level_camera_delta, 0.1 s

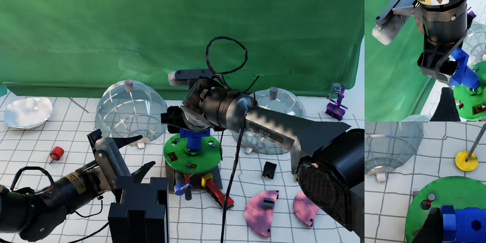R 27 561 664, -4 76 65, 100 -1 6, 66. L -73 521 529, 70 10 71, 44 73 -53, 45. Camera 718, 0 64 77, 100 0 0

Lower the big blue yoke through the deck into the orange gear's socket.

R499505500499501502459 L500500500500500500501
